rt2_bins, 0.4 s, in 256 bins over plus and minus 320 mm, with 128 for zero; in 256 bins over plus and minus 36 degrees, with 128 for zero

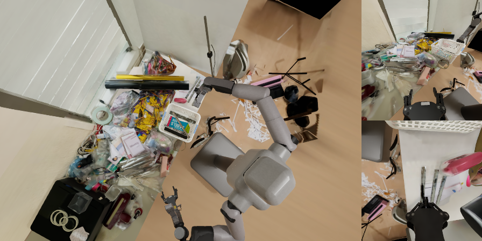R 578 -237 19, 20 7 -98, 94 28 21, 0. L 259 426 154, 74 -32 -59, -40 -92 -1, 70. Camera 395 158 1406, 10 -10 -99, -74 -68 0

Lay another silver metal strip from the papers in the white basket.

0 126 132 129 126 136 126 143 128 128 128 128 128 128 0
